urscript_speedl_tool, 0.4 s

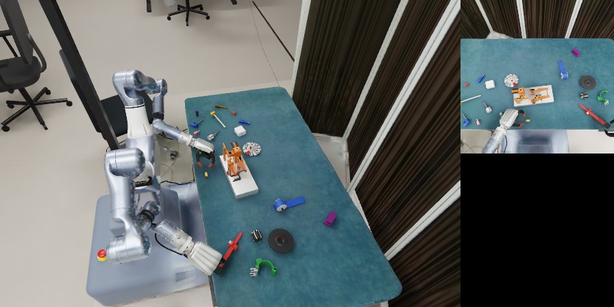R -72 1044 402, 29 82 50, 87 0 -50, 48, tips -24 92 114, -39 131 134, -34 78 77, -48 82 64, -65 80 58. L -132 1092 888, 2 71 -71, 100 0 2, 32, tips -5 97 118, 12 121 147, 13 82 71, 32 78 72, 49 80 66. Camera 1142, -1 75 67, 100 1 0

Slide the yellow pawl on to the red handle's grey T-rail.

speedl(in_tool([0.000, 0.000, 0.000, 0.00, 0.00, 0.00]), a=5) # right
rq_move(144) # right
set_thumb([0.000, 0.000, 0.000]) # right
set_index([0.000, 0.000, 0.000]) # right
set_middle([0.000, 0.000, 0.000]) # right
set_ring([0.000, 0.000, 0.000]) # right
set_little([0.000, 0.000, 0.000]) # right
speedl(in_tool([-0.011, 0.001, 0.025, -0.01, -0.13, 0.00]), a=5) # left
rq_move(159) # left
set_thumb([0.000, 0.000, 0.000]) # left
set_index([0.000, 0.000, 0.000]) # left
set_middle([0.000, 0.000, 0.000]) # left
set_ring([0.000, 0.000, 0.000]) # left
set_little([0.000, 0.000, 0.000]) # left
